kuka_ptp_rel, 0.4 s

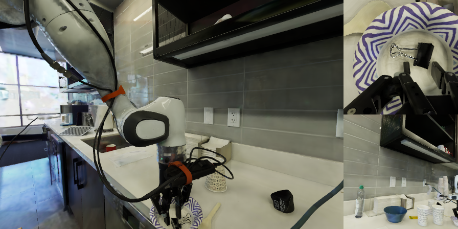R joints -18 1 -8 -147 -7 148 -95, 398 -203 15, -3 -5 -100, -96 26 1, 32. Camera 118 -462 346, 73 68 -8, 68 -73 0

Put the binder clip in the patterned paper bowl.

PTP_REL {A1 -0.53, A2 -0.01, A3 0.53, A4 0.06, A5 -0.01, A6 -0.05, A7 0.00}
